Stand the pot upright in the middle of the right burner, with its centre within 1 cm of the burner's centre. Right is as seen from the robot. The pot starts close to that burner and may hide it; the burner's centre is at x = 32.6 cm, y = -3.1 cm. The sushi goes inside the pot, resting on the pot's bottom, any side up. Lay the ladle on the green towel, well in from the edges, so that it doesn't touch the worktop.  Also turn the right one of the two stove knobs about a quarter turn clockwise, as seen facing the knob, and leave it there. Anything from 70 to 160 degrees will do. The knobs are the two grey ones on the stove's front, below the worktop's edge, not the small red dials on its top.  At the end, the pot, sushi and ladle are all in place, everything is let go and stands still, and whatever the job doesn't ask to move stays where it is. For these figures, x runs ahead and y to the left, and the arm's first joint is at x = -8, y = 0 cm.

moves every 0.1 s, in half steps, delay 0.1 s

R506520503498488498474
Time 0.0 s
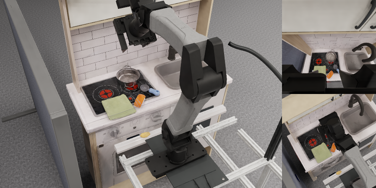C541 R497650481470569566591499542074

R514540505496476498474
R525566506494466495487
R532592501487460491508
R526594496487458491500
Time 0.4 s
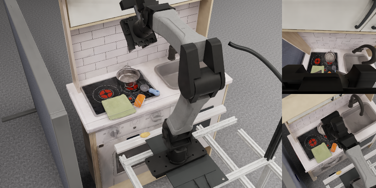C541 R502655483466570563587498550049

R522594498487456491500
R522602500485454491500
R524604498483456491500
R528608496481456492500
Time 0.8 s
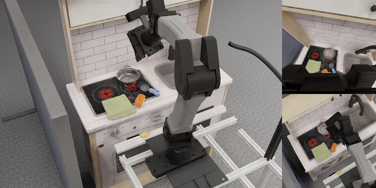C541 R508666484459574553577496564048

R528608494483456491500
R526602494483458491500
R525598490483460493500
R521586488486464495500
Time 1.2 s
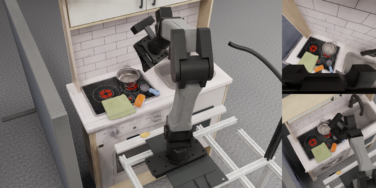C541 R513678486455579542564497577048

R519578484486470495500
R514572481486474497500
R510566477484478497500
R510560475484482499500
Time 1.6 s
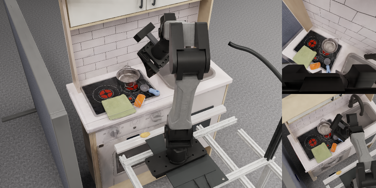C541 R516684487453581535554495584048

R510554475484486499500
R508552473484488499500
R508550473482490500500
R508550471482492502500
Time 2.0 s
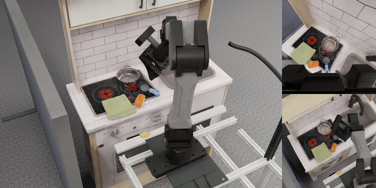C541 R518687488452582532550495587048

R508550471480492502500
R506542471482494502500
R501538470482496502500
R499532470484496503500
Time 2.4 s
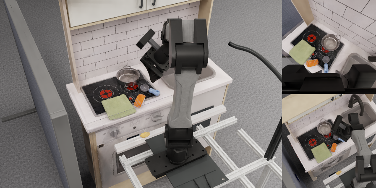C541 R519690488452582530547495588048

R499530470484498503500
R499530470482498504500
R499532470482498504500
R500528472484498503500
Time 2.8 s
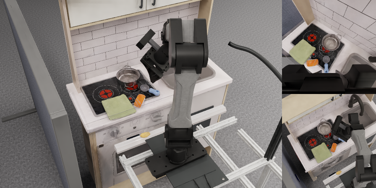C541 R519691487452583528547497588048

R498520478488500503500
R499512484494500501500
R499506492
hold
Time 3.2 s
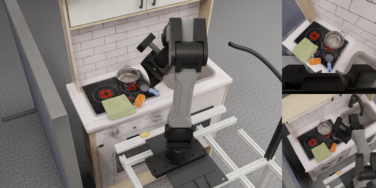C541 R519694484451584524546502589048

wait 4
R493516513
R490528521504500500500
R490528523
R490530521506500499500
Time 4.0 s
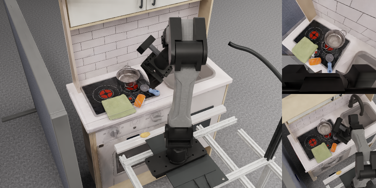C541 R519697484451584522546504589048

R490524523508500499500
R490526523508500499500
R492524521508502499500
R492516519508502499500
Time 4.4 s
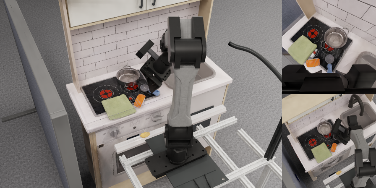C541 R518702485450584522545504589048

R493512517506502499500
R495510516
R497514512
R497518508502502500500
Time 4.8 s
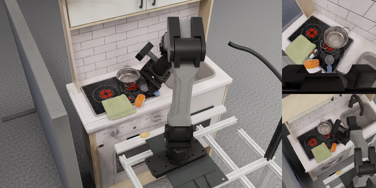C541 R517704485450584523546503589048

R497514508
R497508512
R495502514
R495498514
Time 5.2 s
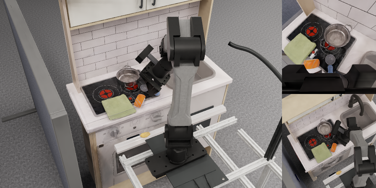C541 R517706484450584522546504589048

R495498514
R497500512
R497500512
R497500508
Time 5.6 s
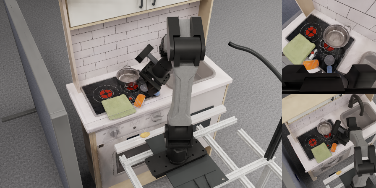C541 R517706485450584523546503589048

R498500504
hold
hold
hold
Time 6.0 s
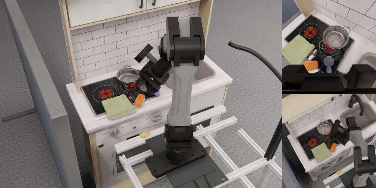C541 R517706486450583524546502589048

hold
R502500500500500498460
R502500500500500498460
R502500500500500498474
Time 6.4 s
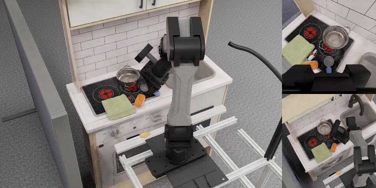C541 R517706486450583524546503589015

R502500500500500498492
R504500500500500498493
R504500500500500498493
R503474492496500498490
R503448484492500499490
R501410488494500499490
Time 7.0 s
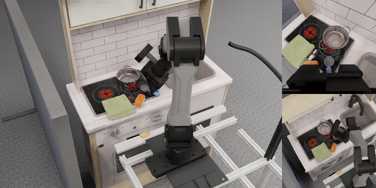C541 R517705485451584522546504588015

R498376498502500500490
R469388491508498501490
R441420471508498501490
R430460452502498502490
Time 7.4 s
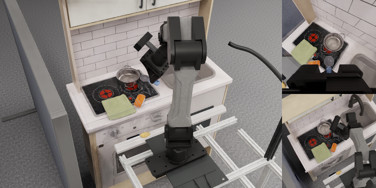C541 R513690486451583525545499589015

R429488442
R435500443498504502490
R434498453502504502490
R450490474506504503490
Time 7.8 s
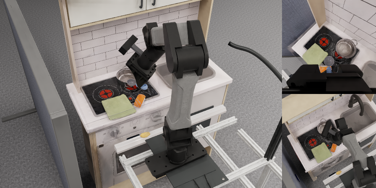C541 R501692475451585519541503591015

R448488480510504505490
R444490479511506507490
R435494469511504507490
R444490477509502507490
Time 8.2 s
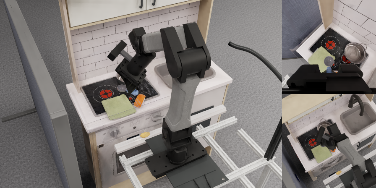C541 R492693469451585519539502592015

R461504491509504507490
R476514502509506507490
R484524501506506505490
R482524500504504506490
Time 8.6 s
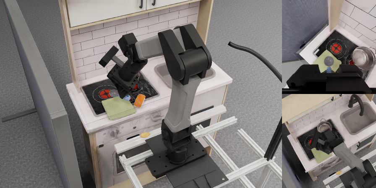C541 R487697466451585521540501592015

R486520501504502506490
R492520501
R498520500500502502490
R498520498
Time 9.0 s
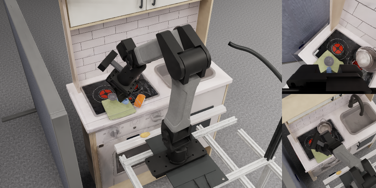C541 R486700465450584522540500592015

R498518498
R500518496498500502490
R500516496
R498510498
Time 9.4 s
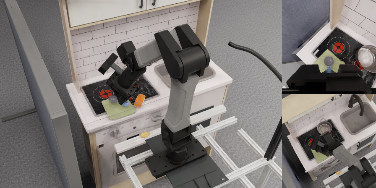C541 R486702465450584521540501592015

R498506498
hold
hold
R500504498
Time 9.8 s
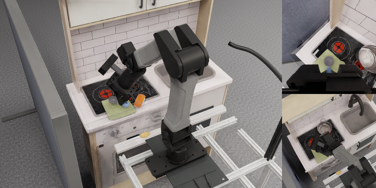C541 R486703465450584521540501592015

R500504498
hold
hold
hold
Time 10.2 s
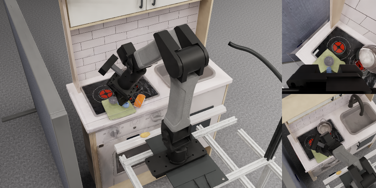C541 R486703465450584522540501591015

hold
R500500498498500500516
R498500498498500500516
R498500498498500500515
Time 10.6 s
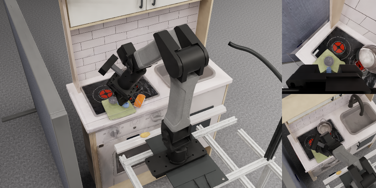C541 R486703465450584522541501591032

hold
hold
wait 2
R503476492496500498500
R507454485494500497500
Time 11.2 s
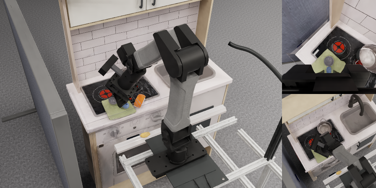C541 R486704465450584521541501591031

R505418494
R501384508504502500500
R495390541516510501500
R497418558522518498500
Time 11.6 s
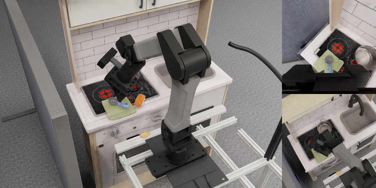C541 R485691467450584522541501591031

R504448568522524494500
R507474580523530490500
R504490594525532490500
R500496594527530492500
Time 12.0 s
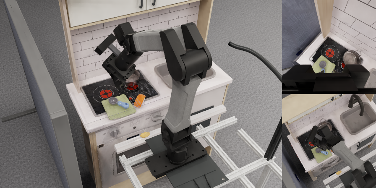C541 R485687476455583533551493586031

R498500591528528494500
R495494585528526496500
R493492579528522496500
R494490571524520498500
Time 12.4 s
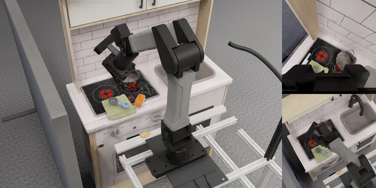C541 R485692485463582544560485579031

R493486561522516498500
R492482549520512500500
R493484541516510499500
R493488537514508499500
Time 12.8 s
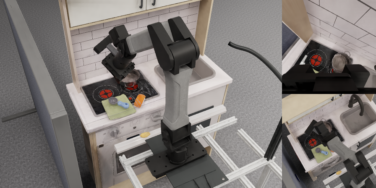C541 R485693490466580550564480575031

R493494535512508497500
R495496533512508497500
R495494533512508497500
R493488531512506499500
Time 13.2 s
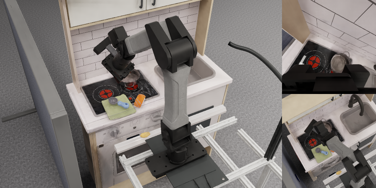C541 R485696492469580551565479573031

R492484527512504499500
R492480525512504499500
R492478523510504501500
R492480523510502501500
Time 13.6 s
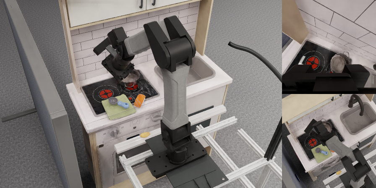C541 R485696492470580552566478572031

R494480521510502501500
R496484518508502499500
R497490510
R498496504
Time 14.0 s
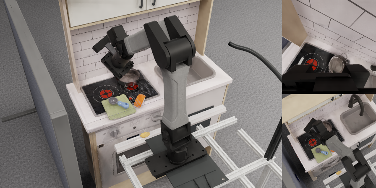C541 R484694495470578555567476571031

hold
R502504498
R502504498
R502504498
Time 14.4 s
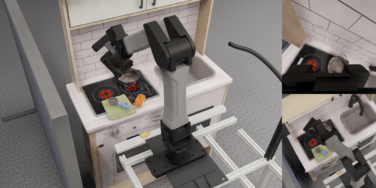C541 R484694495471578556567475570031

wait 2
R495516508500500500500
R490528519502500502500
R484532525
R484522525504500504500
R490512523506500503500
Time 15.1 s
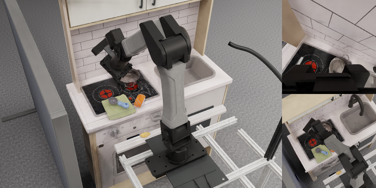C541 R483700497472579554566476571031

R494506519506500503500
R497506514504500504500
R501512510
R504516506
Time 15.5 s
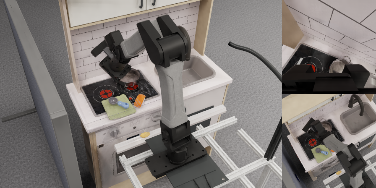C541 R482702499471578555567475570031

R504518504
R506520499
R508518497
R509516493
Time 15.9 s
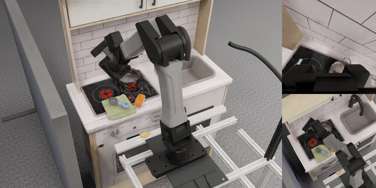C541 R481702500470577557567474570031

R511516491
R511516491
R511516489
R513516489
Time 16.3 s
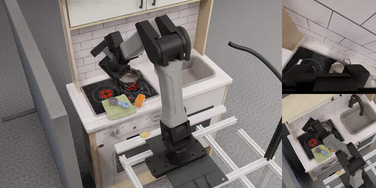C541 R481702500470576557567474570031

R511516491
R507510493
hold
hold
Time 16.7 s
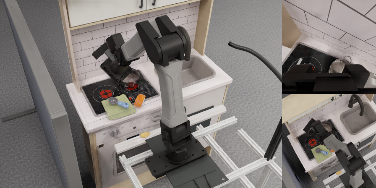C541 R483704499471578556567475570031

hold
hold
R498500500498498500469
R498500500498498500469
R498500498498498500484
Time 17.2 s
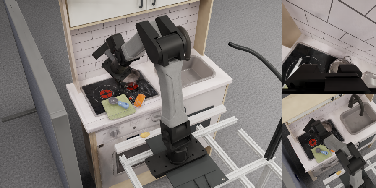C541 R483704499471577556567475570004

hold
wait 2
R500480498
R502460496496500498497
R508450479498500498497
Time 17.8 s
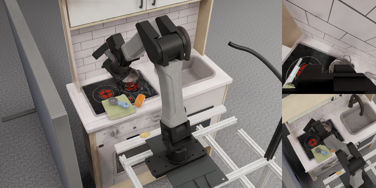C541 R483704499471578555566475571004

R515442465502500502497
R517454460506502503497
R515470461508502503497
R509490469506502503497
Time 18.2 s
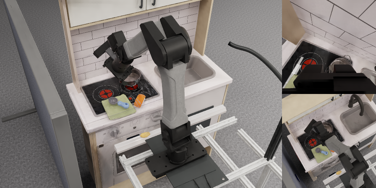C541 R485700494471579554566476571004

R506494479508502503497
R497486494510502505497
R491478507515502507497
R491484507510502505497
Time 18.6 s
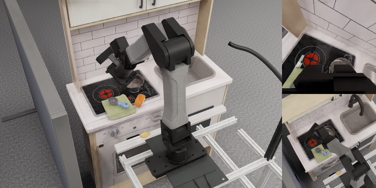C541 R488704490472580552566476572004

R492488503510502505497
R494494501508502503497
R496496498506502503497
R496494498506502501497
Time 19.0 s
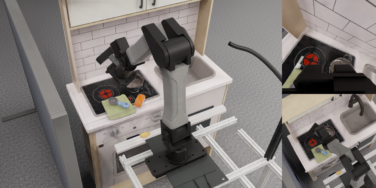C541 R488704491471579554566476571004

R496494498
R496494496
R498494496
R498494496
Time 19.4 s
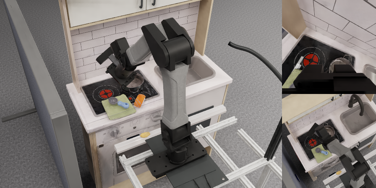C541 R487704491471579554566476571004

R498494496
R500494496
R500494496
R502496498
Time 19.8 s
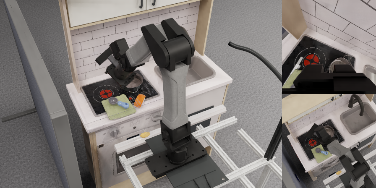C541 R487704490470578555566475571004

R502496500
R502496500
R502496500
R502496502
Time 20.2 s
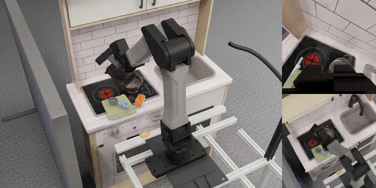C541 R487704490470578555566475571004

R502496502
R502496502
R502496502
R502496502
R500496504
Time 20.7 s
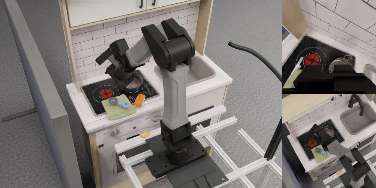C541 R487704490470578555566475571004

R500496504
R500496504
R500496504
R500496504
R498496504
R498498504
R498498504
R498498504500500500519
R498498504500500500519
R498498504500500500516
R498498502
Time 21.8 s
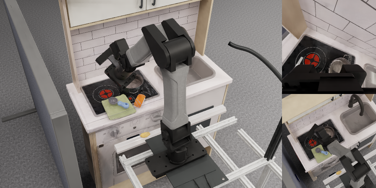C541 R487704490471578555566475570023

R498498502
hold
hold
hold
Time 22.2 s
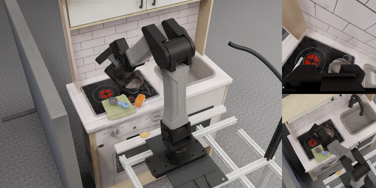C541 R487703490471578556567475570022

R501482488496500498500
R500462478494500497500
R494428474496506498500
R488402475500510500500
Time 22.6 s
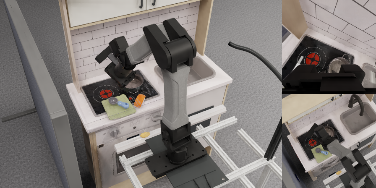C541 R487699489472579554566475571022

R500426472502526504500
R517464468501540506500
R537508461494550504500
R544530456490556505500
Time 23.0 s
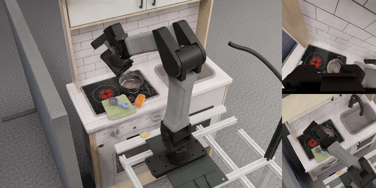C541 R485685488476574563576475560022

R548540452488556505500
R548538452490558505500
R546532454493558507530
R544530454495558506530
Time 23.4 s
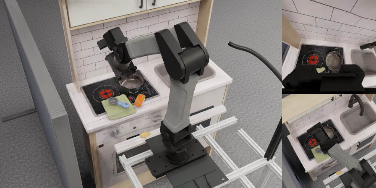C541 R491688482490575565590478538035

R544530454495558506517
R544532454495558506500
R544532454494554504500
R542530456496550504500
